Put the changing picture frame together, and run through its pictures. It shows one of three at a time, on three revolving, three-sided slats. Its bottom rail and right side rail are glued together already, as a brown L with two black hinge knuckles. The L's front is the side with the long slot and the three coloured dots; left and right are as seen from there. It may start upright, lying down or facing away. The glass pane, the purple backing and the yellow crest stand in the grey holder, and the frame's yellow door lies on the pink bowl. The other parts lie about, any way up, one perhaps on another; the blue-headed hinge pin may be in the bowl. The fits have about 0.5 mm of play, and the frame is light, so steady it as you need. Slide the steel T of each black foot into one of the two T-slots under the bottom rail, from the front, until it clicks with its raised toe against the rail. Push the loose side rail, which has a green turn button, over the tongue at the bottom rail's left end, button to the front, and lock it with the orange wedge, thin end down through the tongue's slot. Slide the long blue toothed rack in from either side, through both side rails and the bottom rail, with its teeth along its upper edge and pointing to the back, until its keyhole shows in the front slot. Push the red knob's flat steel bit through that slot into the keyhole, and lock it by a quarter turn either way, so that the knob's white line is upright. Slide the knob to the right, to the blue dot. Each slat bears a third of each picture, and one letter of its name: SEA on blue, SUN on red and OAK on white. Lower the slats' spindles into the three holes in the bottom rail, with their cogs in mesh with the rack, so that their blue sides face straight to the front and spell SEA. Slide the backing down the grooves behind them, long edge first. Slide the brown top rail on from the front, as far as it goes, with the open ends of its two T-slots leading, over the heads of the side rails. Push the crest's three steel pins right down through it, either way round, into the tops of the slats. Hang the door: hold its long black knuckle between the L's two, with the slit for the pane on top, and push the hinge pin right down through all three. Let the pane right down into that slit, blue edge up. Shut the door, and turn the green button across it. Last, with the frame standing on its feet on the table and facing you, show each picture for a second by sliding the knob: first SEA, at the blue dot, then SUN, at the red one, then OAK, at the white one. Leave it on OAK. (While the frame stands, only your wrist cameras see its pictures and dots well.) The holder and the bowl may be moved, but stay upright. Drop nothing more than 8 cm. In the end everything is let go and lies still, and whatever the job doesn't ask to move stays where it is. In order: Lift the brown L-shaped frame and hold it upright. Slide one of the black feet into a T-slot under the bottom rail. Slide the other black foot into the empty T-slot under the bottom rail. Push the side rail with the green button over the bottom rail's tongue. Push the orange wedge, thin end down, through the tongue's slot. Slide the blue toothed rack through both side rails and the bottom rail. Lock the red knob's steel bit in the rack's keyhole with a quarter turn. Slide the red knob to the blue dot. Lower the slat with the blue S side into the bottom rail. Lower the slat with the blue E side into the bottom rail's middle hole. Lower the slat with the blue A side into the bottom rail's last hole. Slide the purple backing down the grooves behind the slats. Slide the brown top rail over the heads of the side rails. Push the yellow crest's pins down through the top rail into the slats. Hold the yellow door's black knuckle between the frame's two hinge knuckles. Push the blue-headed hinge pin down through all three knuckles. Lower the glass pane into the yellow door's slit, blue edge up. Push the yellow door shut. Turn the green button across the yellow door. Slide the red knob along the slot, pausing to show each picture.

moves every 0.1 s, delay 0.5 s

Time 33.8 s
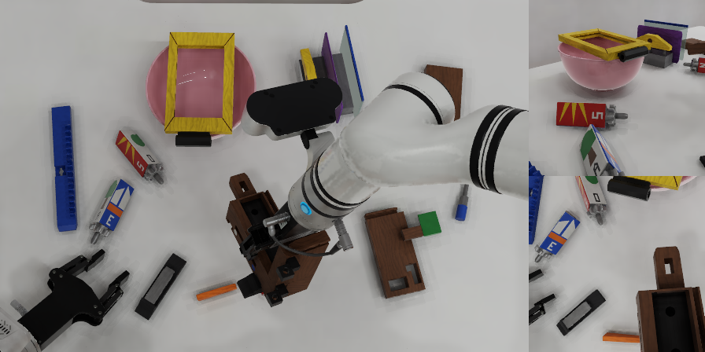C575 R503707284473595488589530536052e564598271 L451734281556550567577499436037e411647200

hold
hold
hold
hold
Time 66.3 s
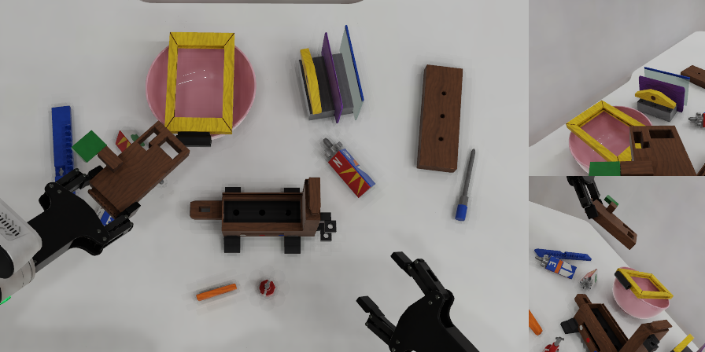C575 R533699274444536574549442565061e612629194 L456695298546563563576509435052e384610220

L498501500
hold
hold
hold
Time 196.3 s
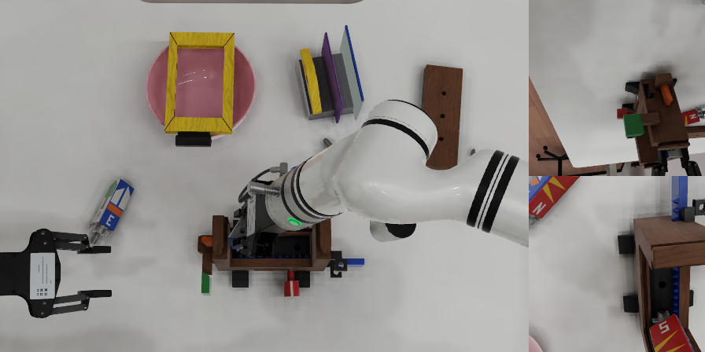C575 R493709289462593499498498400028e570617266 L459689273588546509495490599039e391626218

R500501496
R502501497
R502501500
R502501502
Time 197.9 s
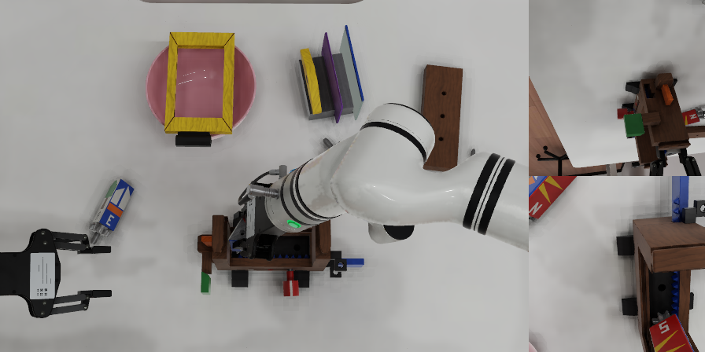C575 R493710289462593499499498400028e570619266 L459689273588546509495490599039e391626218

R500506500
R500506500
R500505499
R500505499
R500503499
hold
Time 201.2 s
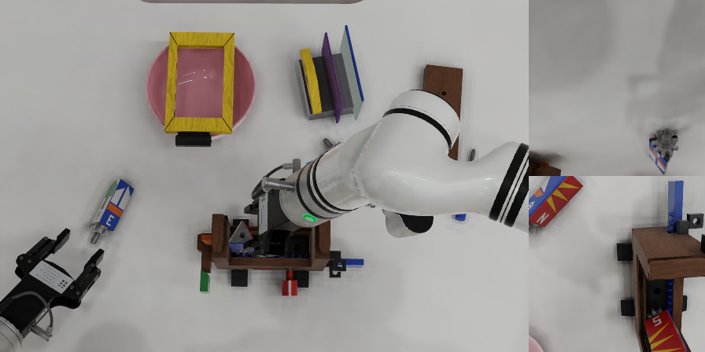C575 R497705289462592498500497400035e574616266 L444720286538554575412497547043e411642182

hold
hold
L502512503
L503521505500501500500
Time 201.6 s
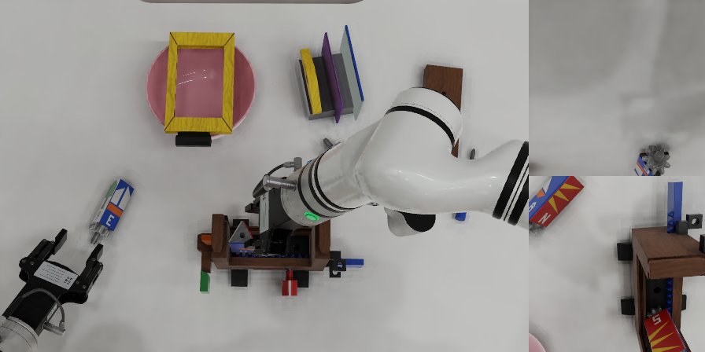C575 R497704289462592497500497400035e574615267 L443723287530555578407498538043e417645180

L503516505
L502511507
L504511509
L504511509
L503508507
L502506506
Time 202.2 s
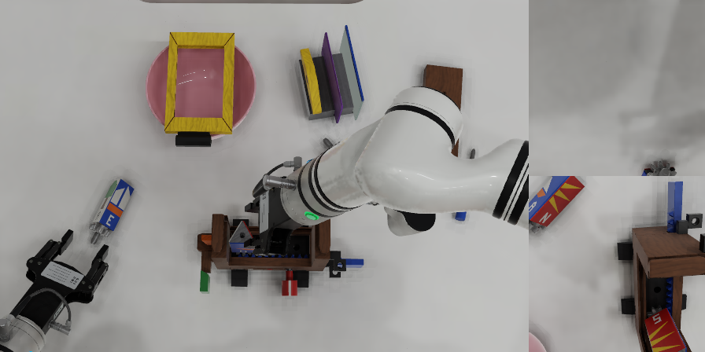C575 R497704289462592497500497400035e574615267 L444728288531555577408497538043e421647183

L502503504
L502503505
L503503506
L504503507e497502510
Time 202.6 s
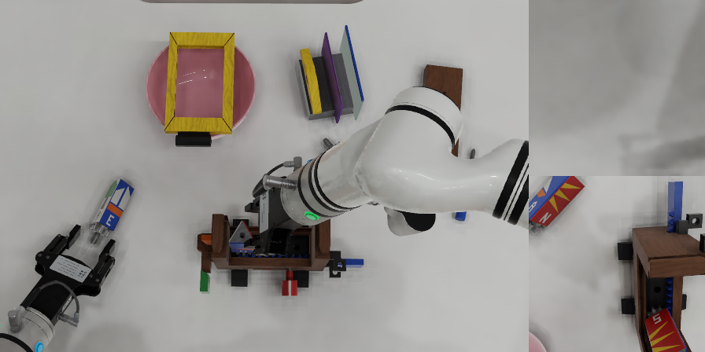C575 R497704289462592497500497400035e574615267 L445733291531555577408498538043e424650186

L503503507e497501509
L501503503
hold
L500500501501500499460
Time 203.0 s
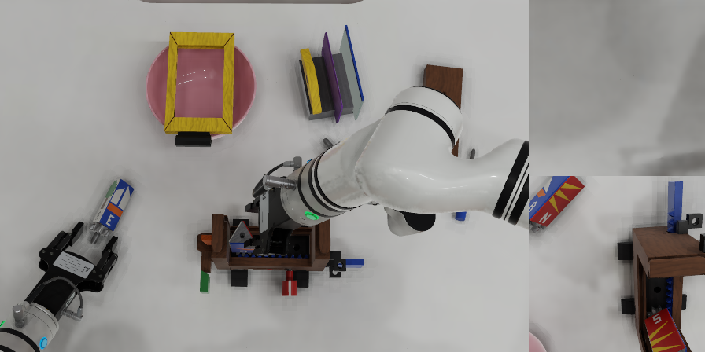C575 R497704289462592497500497400035e574615267 L445735292531555577408498538043e425652189

L500500501501500499460
L500500501500500499469
L500500500500500500472
L500500500500501500472
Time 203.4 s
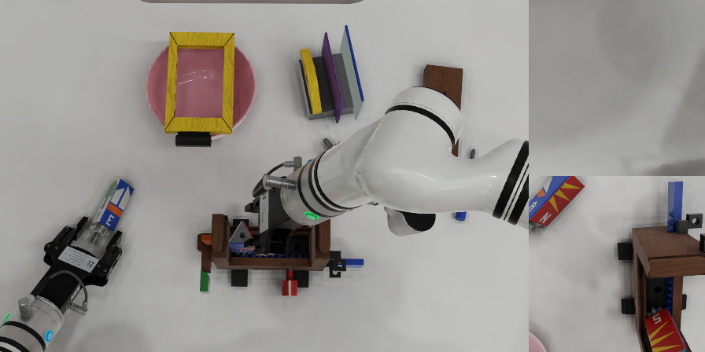C575 R497704289462592497500497400035e574615267 L446736294531555577408498538043e424652191

L500500500500501500472
hold
hold
hold
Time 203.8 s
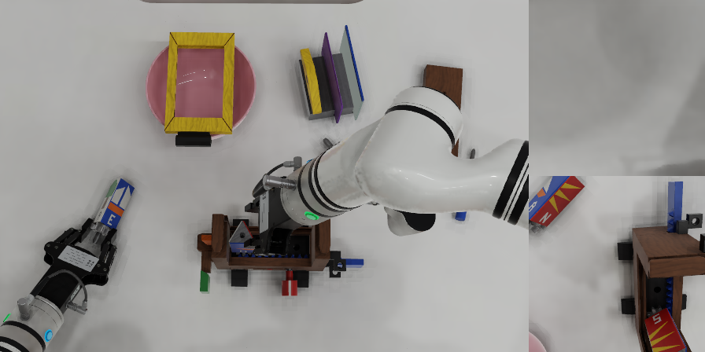C575 R497704289462592497500497400035e574615267 L446736294531555578408499538028e425652191

hold
R501490498498500504506 L500490500
R501479497496500509506 L501480499
R503462497491501516500 L507471496504505498490
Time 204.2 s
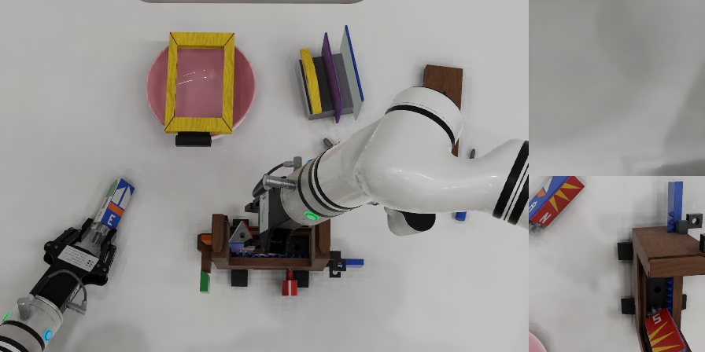C575 R497704289462592497500497400035e575615266 L446736294532555577408498539028e424652191

R503449495488501521500 L512467493507509495490
R502442499486503525500 L519457488511514491490
R499441499485502527500 L524449485515518489490
R496446503486502527500 L527444483517520487490
R493452504487502526500 L528442482517521486490
R493466502489501520500 L530439483517522486490
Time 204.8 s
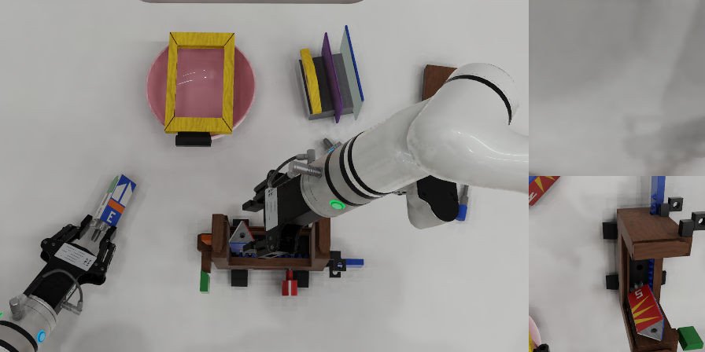C575 R497693287447584489503489401041e582615264 L448727294537551578410500543028e420649188

R495478502492501514500 L529440482517522486490
R496490501496500506500 L526447484516520487490
R498498500 L523454486514517489490
L517467491510512492490
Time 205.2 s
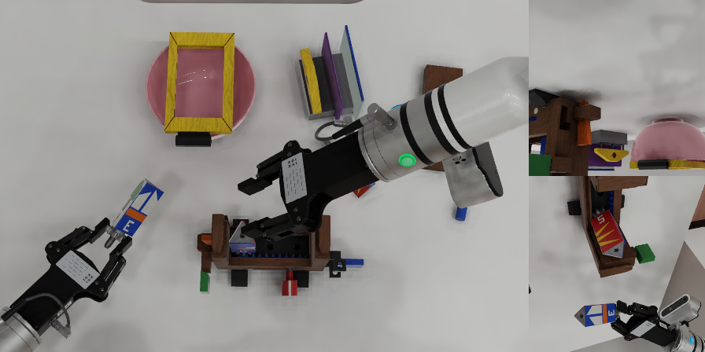C575 R496669287420555476510473404041e588618260 L459706287563527573424502565028e416647188

L511477494507508495490
L505490497503504498490
L502496499
hold
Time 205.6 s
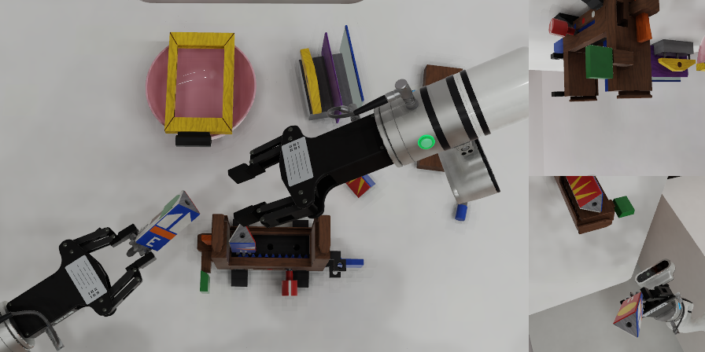C575 R494661288412539473514467407041e585621260 L471683280584497553446496584028e412648198

hold
hold
hold
R492504497499500500500
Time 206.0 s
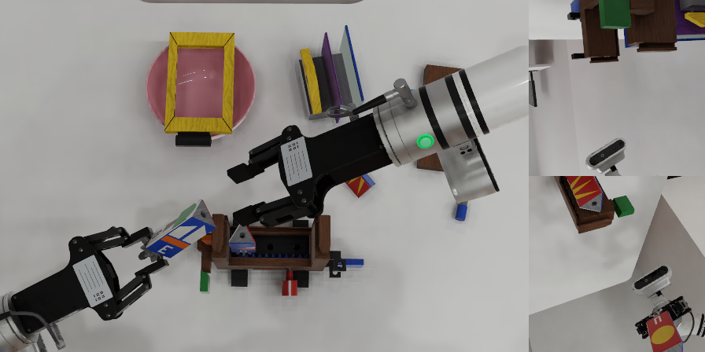C575 R494661288412539472514467407041e584621261 L474675278589488544455492589028e412648204

R485507495498500500500
R488506495
R490504497
R490505497499500499500
R489505496
R492504497
R494503497
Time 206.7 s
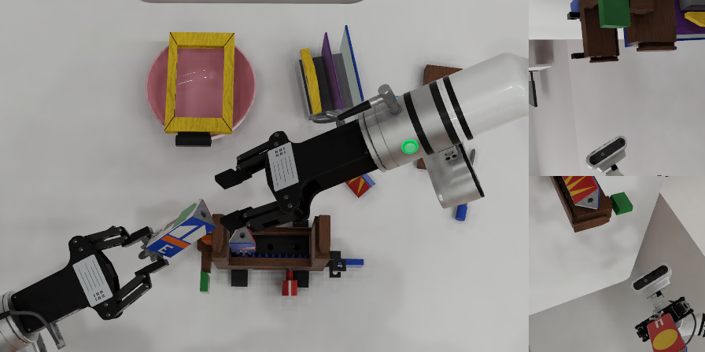C575 R491663286412538472515465407041e583622261 L475675278589488544455492589028e411648204

R494503497
R494503497
R494504497
R495503498
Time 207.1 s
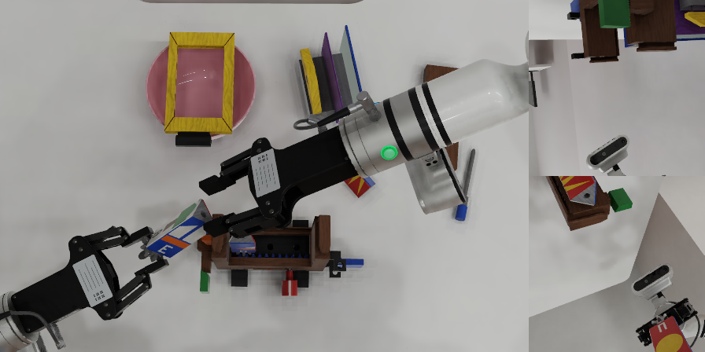C575 R487664285412539471514464408041e581623261 L475675278589488544455492589028e411648204

R498502499
hold
R500501500499500500460
R500501500499500500460
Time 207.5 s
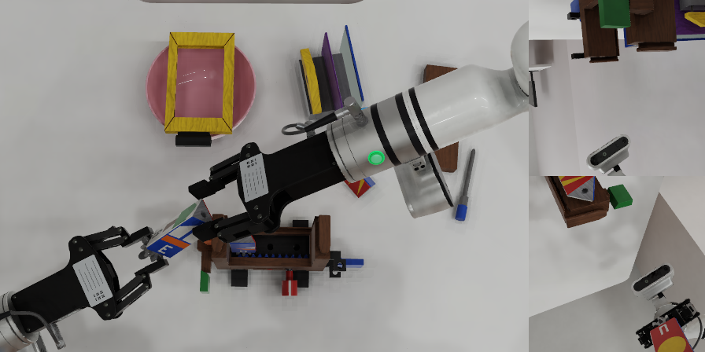C575 R484665284412539471514464408041e580624261 L475675278589488544455492589028e411648204

R500500500500500500473
R500500500500500500474
R500500500500500500474
hold
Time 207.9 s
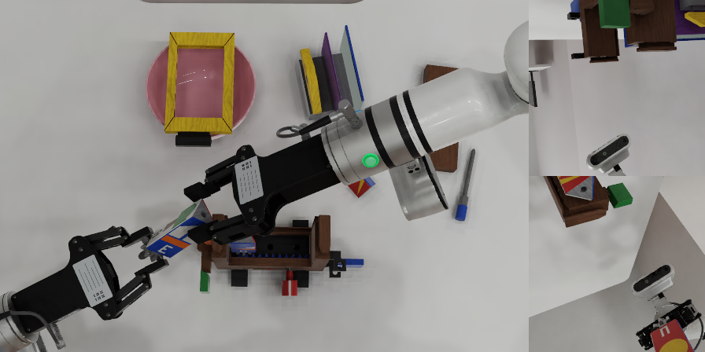C575 R484666284412539471514464408034e579625261 L474675278589488544455492589028e411648204

hold
hold
hold
L500500500500500500514
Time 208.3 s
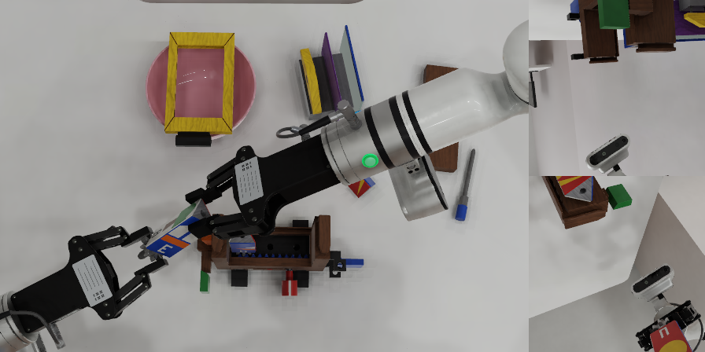C575 R483666284412539471514464408028e579625261 L474675278589488544455492589028e411648204

L500500500500500500512
L500500500500500500510
hold
hold
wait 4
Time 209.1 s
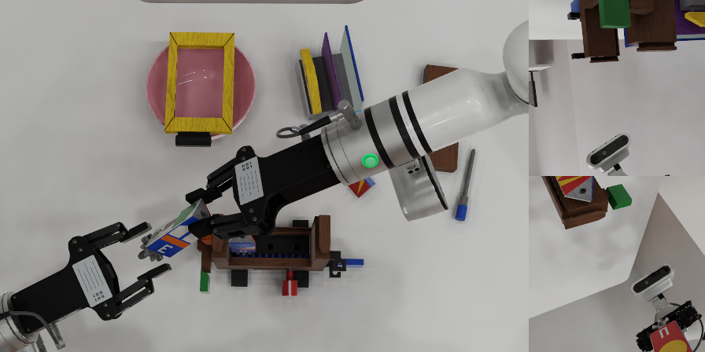C575 R483666284412539471514464408028e579625261 L474675278589488544455492589039e411648204

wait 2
L490502495
L480503490
R504506499502500494490 L475503490
R508512497505500489490 L477502490
R516521495510500481490 L486501495
R521529493513500474490 L495501499
R523531492515499471490
R523531491515499471490
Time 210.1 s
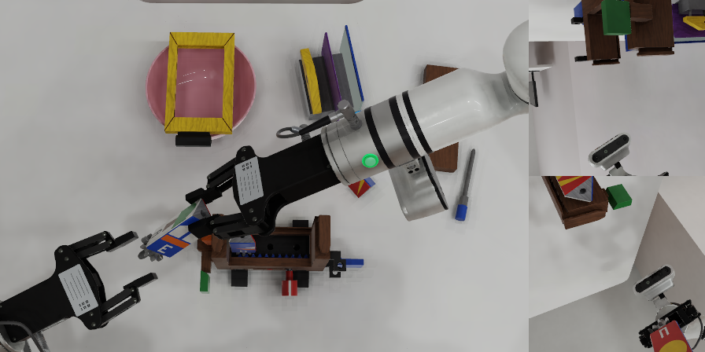C575 R484667284413540471514463408028e580624261 L470676275589488544455493589039e410647204

R523531491516498471490
R523531491516497471490
R518535493512497477490
R514541494509497482490
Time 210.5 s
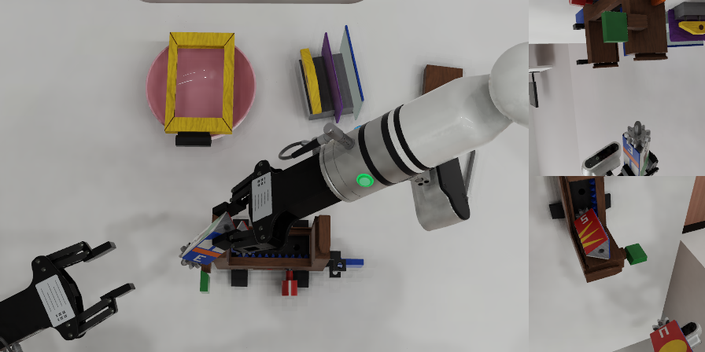C575 R490676282429567479502472404028e586616262 L465677273589488544455493589039e409647206

R508536496505499490490
R501526497502498497490
R500513500
R500505500
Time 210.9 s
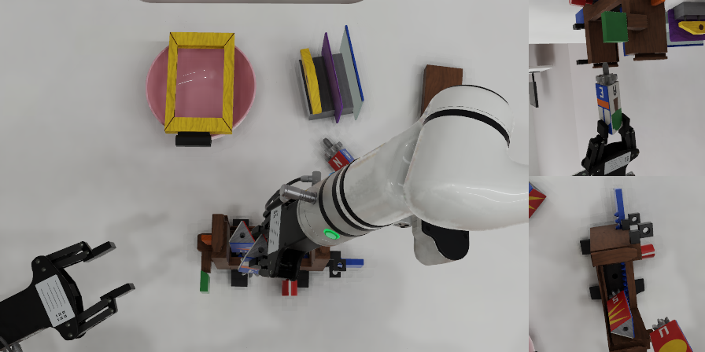C575 R500690280462593496494493400028e581604267 L465676273589488544455493589039e409647206

hold
hold
hold
R499501508500499501490
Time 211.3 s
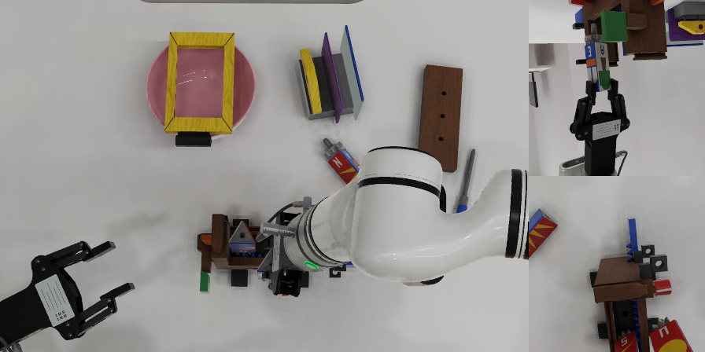C575 R503702278474597501495500400028e574606269 L465676273589488544455492589039e409647206

R498502516499498501490
R499502520
R499503518
R499503514
R499502511
R499501507
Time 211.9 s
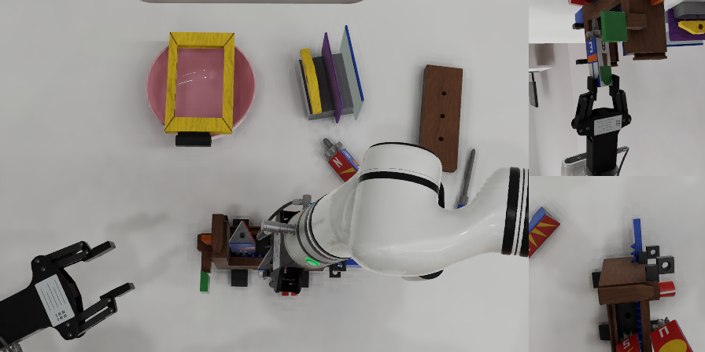C575 R503703280474597500497499400028e573607269 L465676273589488544455492589039e409647206

R499503504
R499505501
R499507501
R500508501
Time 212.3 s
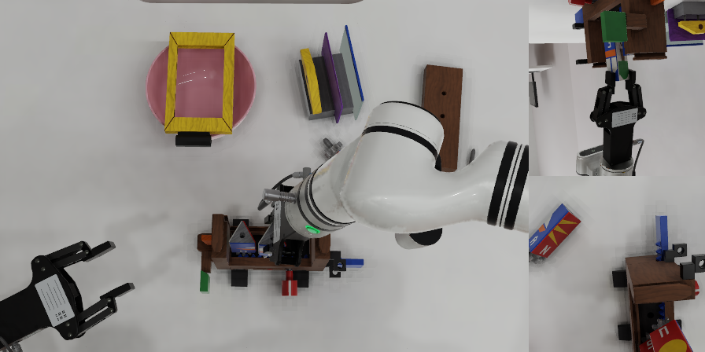C575 R503704287474596500497499400028e572608269 L465676273589488544455492589039e409647206

R500507501
R500504500
hold
hold
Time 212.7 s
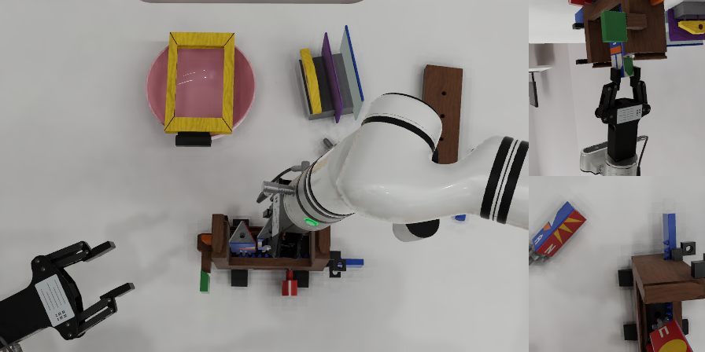C575 R502706288473596500497499400028e571609269 L465676273589488544455492589039e409647206

hold
hold
R501501501501500501490
R501502501
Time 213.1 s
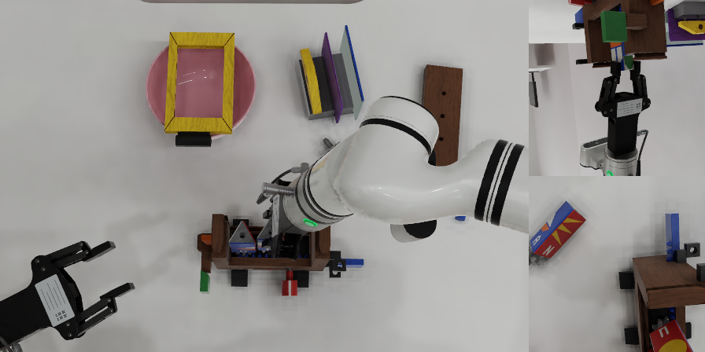C575 R502708289473596499497499400028e570611269 L465676273589488544455492589039e409647206

R501503500
R500503500
R500504500
R500504500
R500505500
R500503500
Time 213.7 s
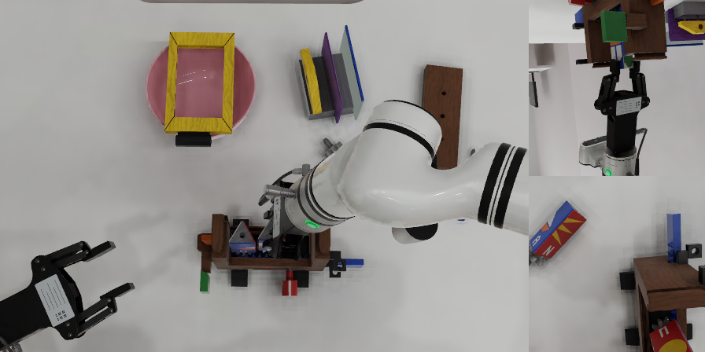C575 R502709289473596500497499400028e571611268 L465676273589488544455492589039e409647206

hold
hold
hold
R499502501
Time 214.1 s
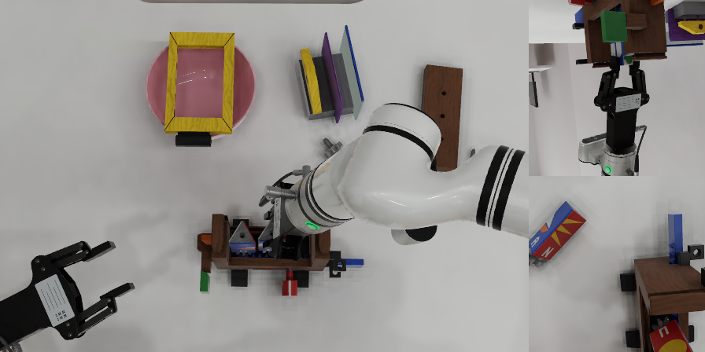C575 R503710289473596500497499400028e571612268 L465676273589488544455492589039e409647206

R499505500
R500506500
R500506500
R500503500
hold
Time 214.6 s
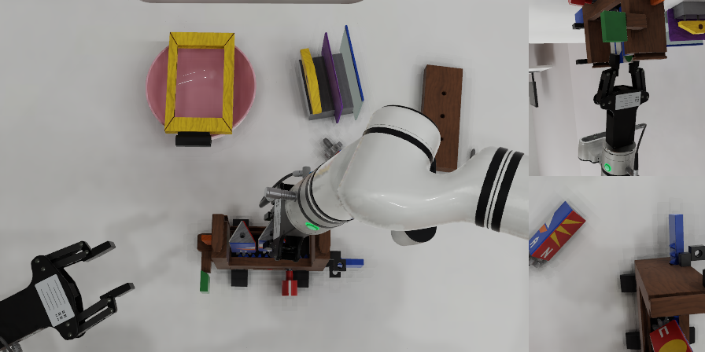C575 R503711289473596500497499400028e571613268 L465676273589488544455492589039e409647206

hold
hold
R500500500500500500514
R500500500500500500508
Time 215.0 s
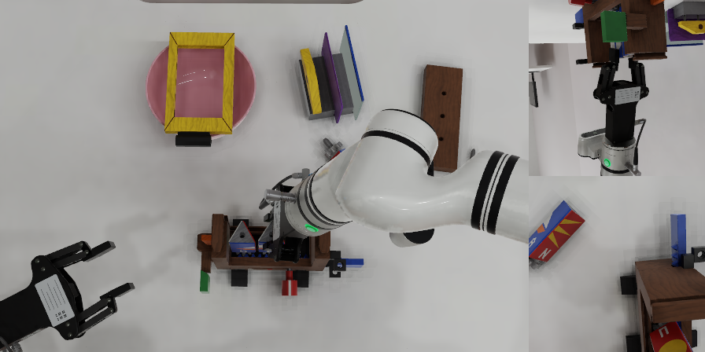C575 R502713289472596500497499400028e570614268 L465676273589488544455492589039e409647206

R500500500500500500506
hold
hold
hold
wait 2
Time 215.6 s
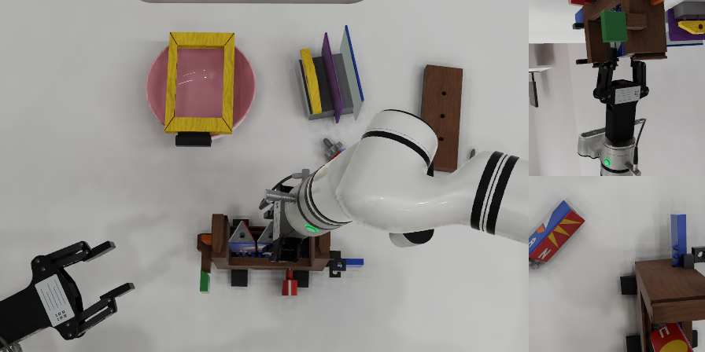C575 R502713289472596500497499400036e571614268 L465676273589488544455492589039e409647206

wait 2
R502491500
R505482500
R510475507500505502509
R513474513501509503509
R520483524502517506506
R522493532503523508500
R527506538503527509500
R525513539503528510500
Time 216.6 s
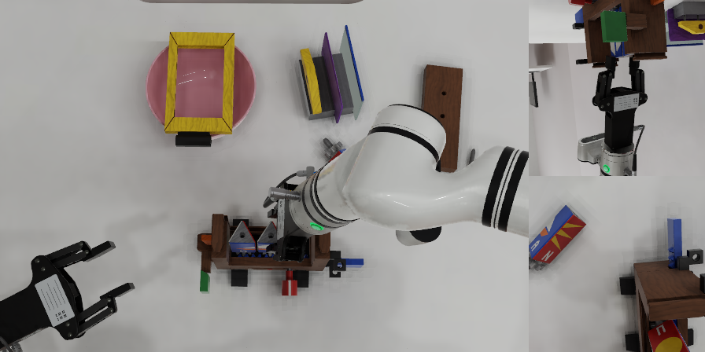C575 R504709289472596500496499400036e573611268 L465676273589488544455492589039e409647206

R526529539503528510500
R525540538504527510500
R521543530502523508500
R518540524501519507500
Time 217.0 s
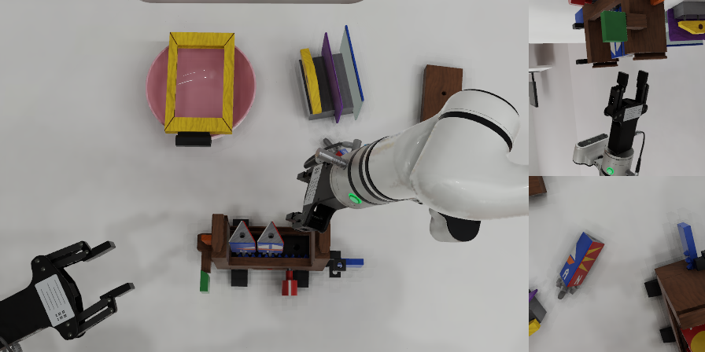C575 R512704299465593512469500405043e584610265 L465676273589488544455492589039e409647206

R512528519501514505500
R510519513501510503500
R503507507501505502500
R501503502
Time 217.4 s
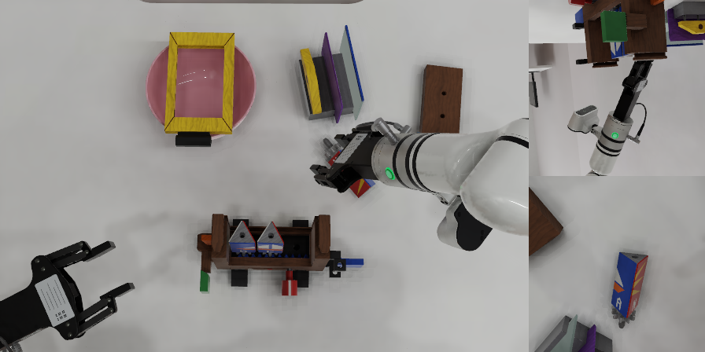C575 R522716315461587531436498423043e590620258 L465676273589488544455492589039e409647206

hold
hold
hold
hold
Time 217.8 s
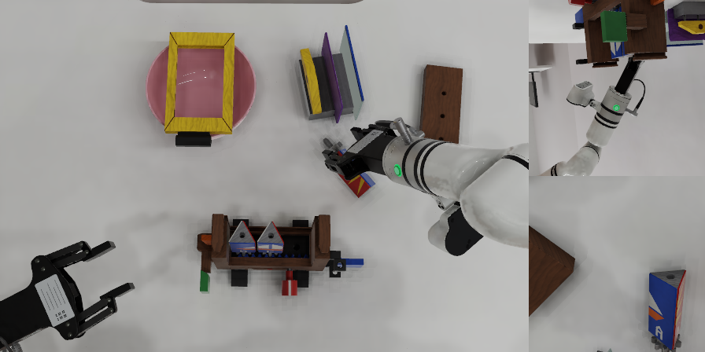C575 R527726322462584539424495436043e588628254 L465676273589488544455492589039e409647206

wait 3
R498508500
R497514500
R498513499
R499511501
R499510502
R498509502
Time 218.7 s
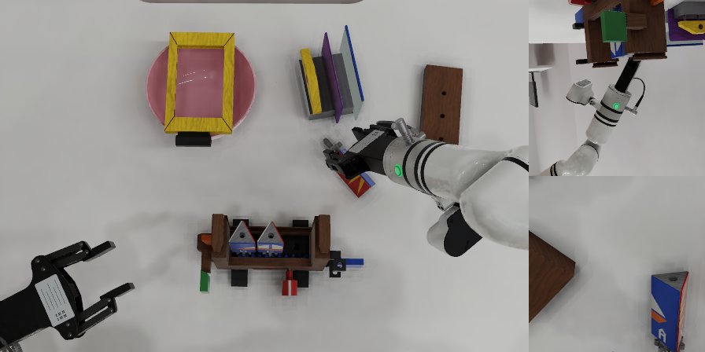C575 R527727322462584539423495436043e587629254 L465676273589488544455492589039e409647206

R497507502
R498504501
R498504502
R498505503
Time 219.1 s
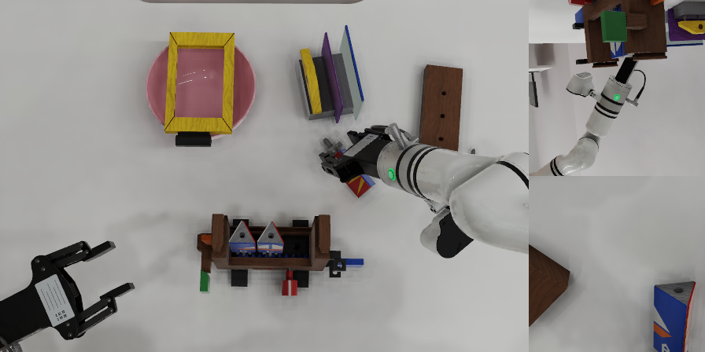C575 R526732322462584539423495436043e584632254 L465676273589488544455492589039e409647206

R497506503
R498504502
hold
hold
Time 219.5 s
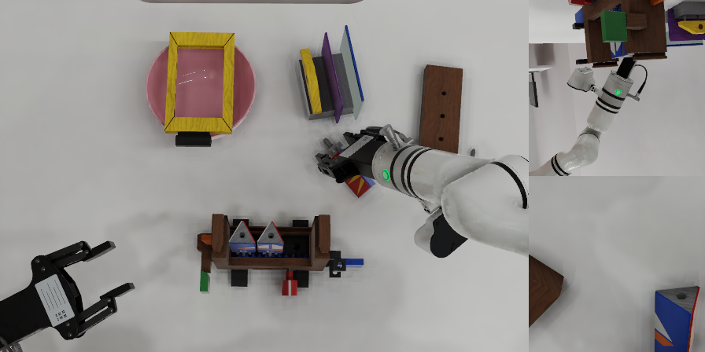C575 R525734323462584539423495436043e580634254 L465676273589488544455492589039e409647206

R500500501500499501460
R500500501500499501460
R501501500499501500470
R500501498500500500473
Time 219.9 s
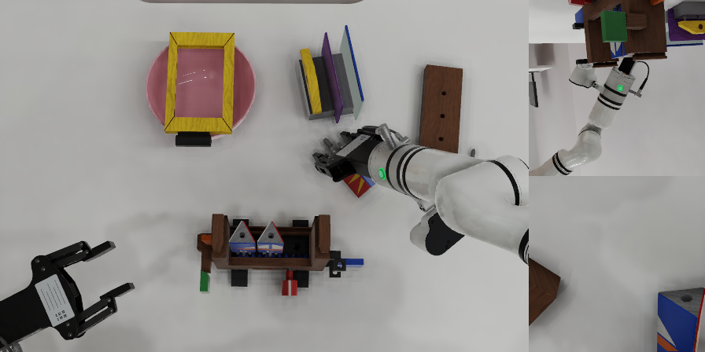C575 R524736324462584539423495437043e578635254 L465676273589488544455492589039e409647206

R500501498500499499474
R501501499500500500474
R502501499
hold
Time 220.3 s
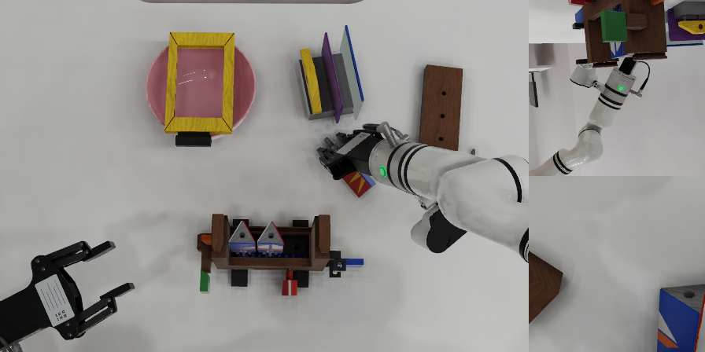C575 R524736325461583539423494437028e577635254 L465676273589488544455492589039e409647206

hold
hold
R502489499499501500490 L510500504496498501500
R502479499 L520499507493496502500
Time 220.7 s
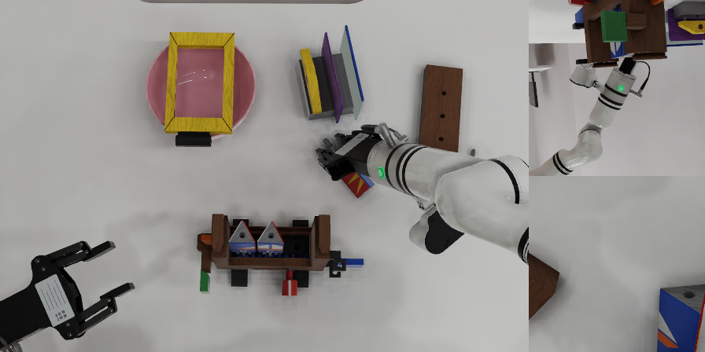C575 R523736324461583539423494436028e577635254 L465676273589488544455492589039e409647206

R507473495494507502490 L538498511488493505500
R512474487487516504490 L552498516484490507500
R519476483483521504490 L563498519482488508500
R519476482481523505490 L567502521480487509500
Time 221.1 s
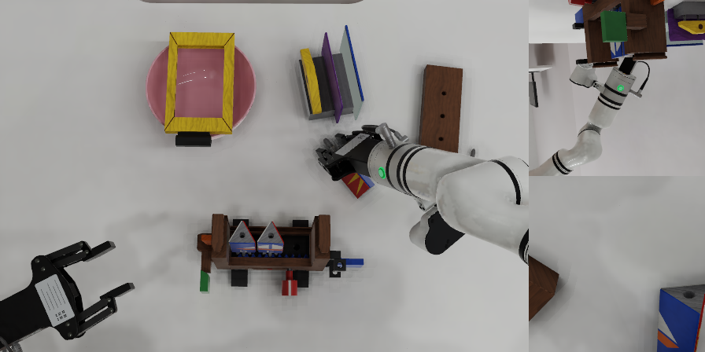C575 R524736324461584539422493437028e579635254 L466676274589489545454494589039e409646204

R510484491489513504490 L542497513489492505500
R509484492490514504490 L538503511491494505500
R504489494492511503490 L530507510491494505500
R510485491489514503490 L540496512493495502500
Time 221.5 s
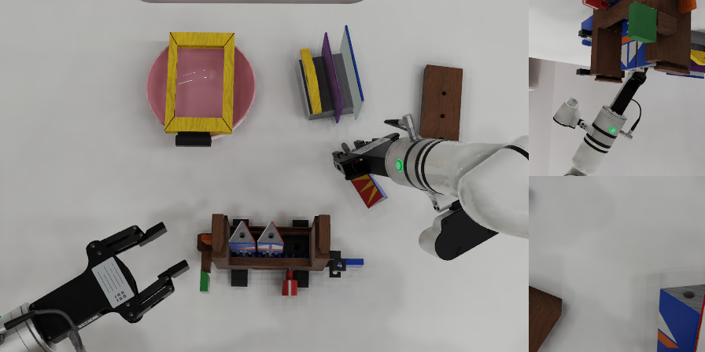C575 R530728319465588533413482454028e587628256 L482678280583507555445508583039e411645190

R504489494492511504490 L531507508491495505500
R506486496491515503490 L538517507488494508500
R506483492485524503490 L543522511485492508500e549510571
R505480496484527502490 L542511507488495504500
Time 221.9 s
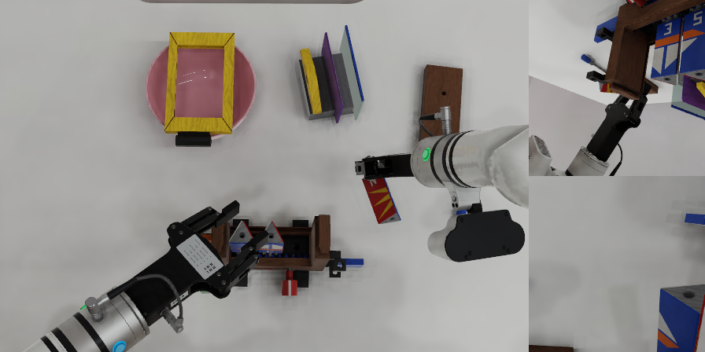C575 R536722313468592523406472481028e591622256 L500681286574525562433520572039e408643195

R501482499485528501490 L529507506492496502500
R496484502485528499490 L511504506497498502500
R494485504485528498490 L504500501
R490486505486527499490 L499500501
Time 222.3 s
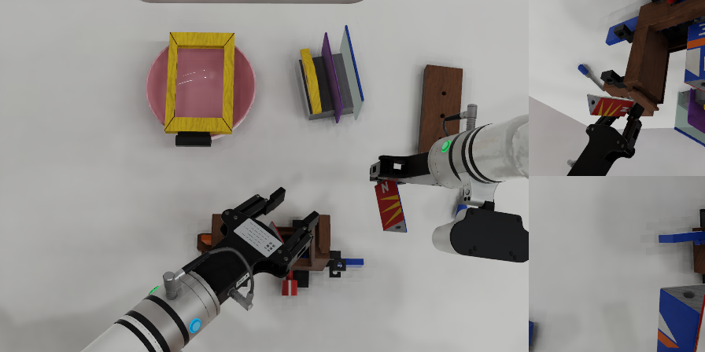C575 R540718308469594515406467509028e593619257 L513685291565541564424525561039e407641227

R491487503487526499490
R493489503490520499490 Le501503495
R493492503494513500490 Le501503495
R494496503497506501490
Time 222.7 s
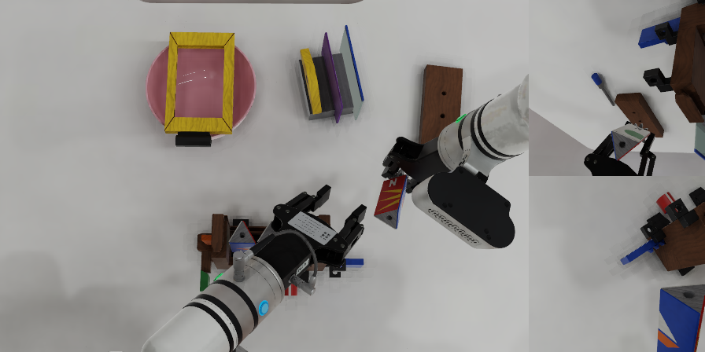C575 R542712307474596504419476554028e589614261 L523688293561549562421528555039e420644238

R495498502
R495498502
R495498502
R495498502
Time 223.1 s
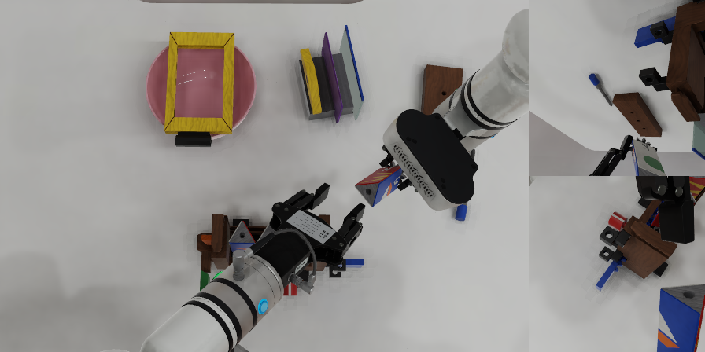C575 R541708307476597495441490580028e581612266 L523688293561549563421527555039e420644238

R495498502
R496499502
R497499501
hold
